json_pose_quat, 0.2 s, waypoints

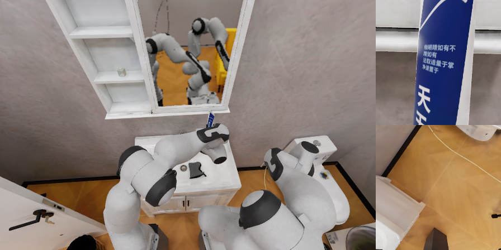R 214 -579 262, 0 0 -100, -82 -57 0, 78. L 539 -226 329, 98 2 -18, 2 -100 0, 32. Camera -122 -40 1116, 65 -4 -76, -7 -100 0
{"right": {"position": [0.214, -0.579, 0.262], "rotation": [0.001, -0.887, 0.463, -0.002], "gripper": 0.078}, "left": {"position": [0.539, -0.226, 0.329], "rotation": [0.006, -0.767, -0.005, -0.641], "gripper": 0.032}}

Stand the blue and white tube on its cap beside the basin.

{"left": {"position": [0.542, -0.245, 0.303], "rotation": [0.000, -0.761, -0.001, -0.648], "gripper": 0.000}}
